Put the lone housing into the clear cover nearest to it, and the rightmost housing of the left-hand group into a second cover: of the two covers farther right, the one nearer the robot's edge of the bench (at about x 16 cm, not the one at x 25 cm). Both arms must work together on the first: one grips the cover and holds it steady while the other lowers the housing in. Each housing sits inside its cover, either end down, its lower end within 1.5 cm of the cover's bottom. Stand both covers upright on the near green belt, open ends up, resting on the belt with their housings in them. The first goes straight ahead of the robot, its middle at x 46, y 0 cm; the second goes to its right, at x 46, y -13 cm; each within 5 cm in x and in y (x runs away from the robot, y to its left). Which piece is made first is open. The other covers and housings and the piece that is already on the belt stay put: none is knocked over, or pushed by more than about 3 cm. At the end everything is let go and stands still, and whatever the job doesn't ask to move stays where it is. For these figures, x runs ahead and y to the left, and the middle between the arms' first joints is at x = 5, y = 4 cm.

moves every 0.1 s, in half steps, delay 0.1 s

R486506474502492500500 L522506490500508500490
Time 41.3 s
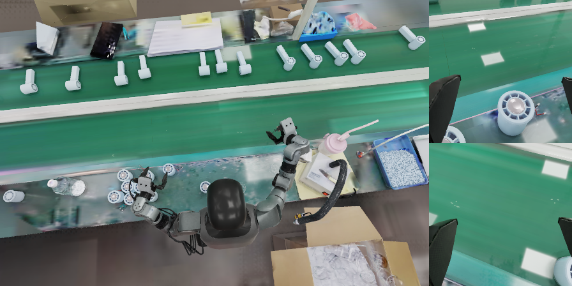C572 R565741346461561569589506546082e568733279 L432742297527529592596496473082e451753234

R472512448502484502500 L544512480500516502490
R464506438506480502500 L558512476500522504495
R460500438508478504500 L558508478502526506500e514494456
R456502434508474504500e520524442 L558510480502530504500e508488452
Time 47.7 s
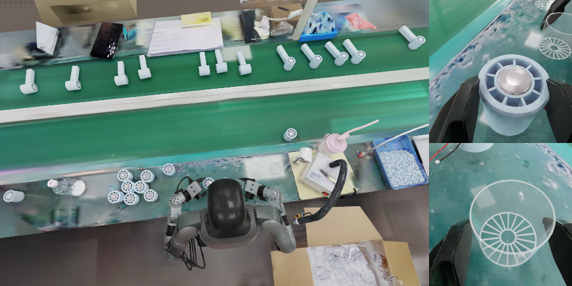C572 R521767282419551528532500595056e567740223 L490758285579535550553499415047e453744215

R498496498 L500496502
R498496498 L500496502
R500496498 L500496500
hold
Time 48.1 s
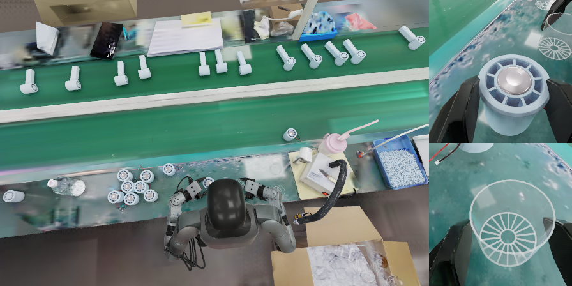C572 R521767282419551528532500595056e567740223 L490758285579535550554498416047e453744215

hold
hold
hold
R480500516500488500490 L504484512504510492490
R462502532500478500490 L508468526506518486490
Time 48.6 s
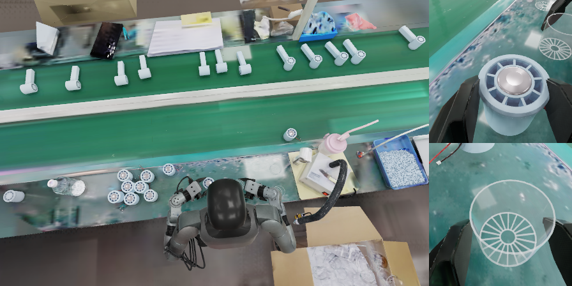C572 R520766283418550526530500595056e568741227 L490757285580534549552500415047e452745217

R454506536496468500490 L508464530504522482490
R462514526492464496490 L508472526500518482490
R462514528492462496490 L512474526500518482490
R462512528492466496490 L514474526500518484490
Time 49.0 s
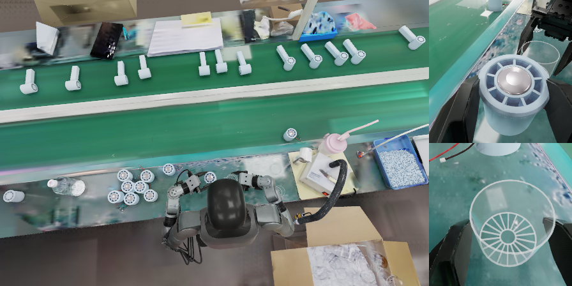C572 R513766289414550510511499599056e569746240 L492750291588524541542500409047e449749226

R468512522492474498490 L516480520498518486490
R474510516494478498490 L516488516498516488490
R478508516496482498490e500492554 L518492514498512490490
R478502518498484500490e502490552 L516494512500510490490
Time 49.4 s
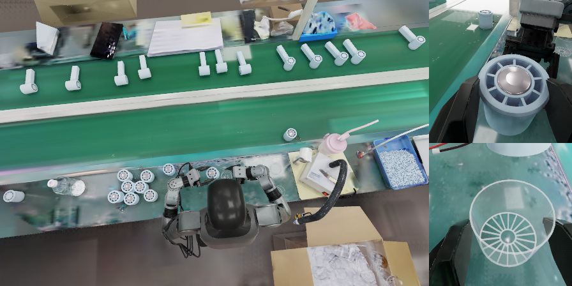C572 R507767293414551494494502600056e567747254 L494746295593516532533498406047e448751235

R482502514498488500490 L514494508500510492490
R484500514500490502490 L512494508500508492490
R492500512500494500490 L510496506500506494490
R490498512502494500490 L510498506
